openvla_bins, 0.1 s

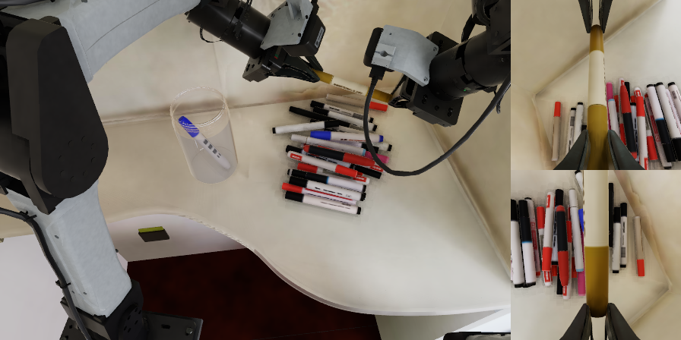R 206 -104 518, -26 8 96, 34 -93 17, 12. L 84 -146 532, 84 37 40, -34 93 -16, 13. Camera 600, -6 -55 -83

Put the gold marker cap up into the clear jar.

128 128 128 128 128 128 0 128 128 127 128 128 128 0
